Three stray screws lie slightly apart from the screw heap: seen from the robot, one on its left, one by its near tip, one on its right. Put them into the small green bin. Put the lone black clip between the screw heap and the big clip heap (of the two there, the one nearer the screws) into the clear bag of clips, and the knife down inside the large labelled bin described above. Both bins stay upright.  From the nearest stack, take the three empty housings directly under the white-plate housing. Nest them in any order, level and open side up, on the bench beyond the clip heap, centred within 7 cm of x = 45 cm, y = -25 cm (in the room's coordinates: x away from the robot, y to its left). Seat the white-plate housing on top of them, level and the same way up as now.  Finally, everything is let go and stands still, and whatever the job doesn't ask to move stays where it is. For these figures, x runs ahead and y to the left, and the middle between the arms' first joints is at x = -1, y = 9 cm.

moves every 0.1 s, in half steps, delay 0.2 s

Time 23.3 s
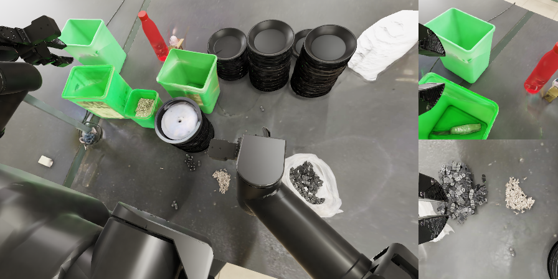C568 R506678285502600501521499598017e535584214 L348631387495582558531556423038e312609291

R436606499498490501500
R453586497498492501496
R465564495
R485530501
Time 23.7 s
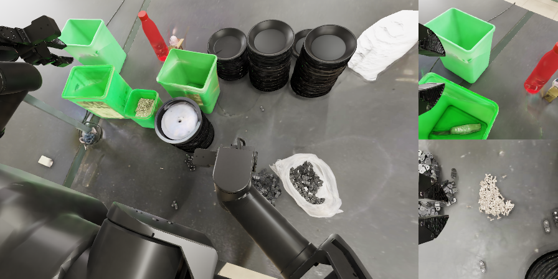C568 R492697285501600500515500599017e526601216 L348631387495582558531556423038e312609291

R493510498
hold
hold
hold
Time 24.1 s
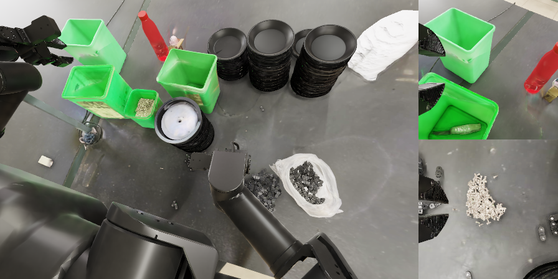C568 R489702285500600500514500599014e522606217 L348631387495582558531556423038e312609291

hold
R494522502500502500500
R488542502500506500500
R490544497
R497538497
R501534496
R499530496
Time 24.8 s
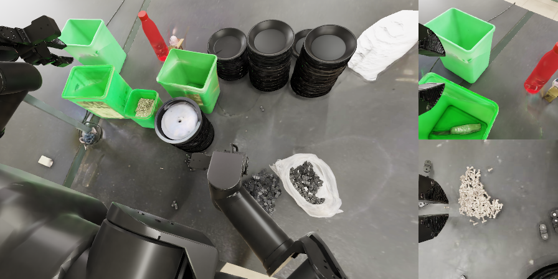C568 R488709286501600500517500599014e519609218 L348631387495582558531556423038e312609291

R499516496498500501486
R499506496500500500486
R499504498500500500491
hold
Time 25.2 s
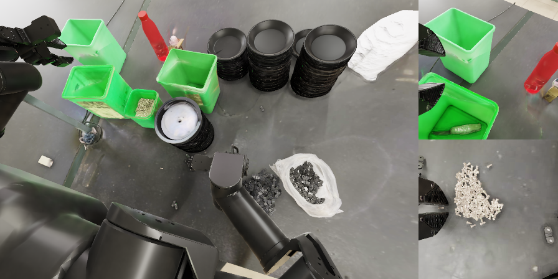C568 R488713286500600500517500599005e517611218 L348631387495582558531556423038e312609291

R499502496
R499502496
R499502496
R499502496
R499502496
R499502496
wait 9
R499478498
R499454498
R501442502
R501442504
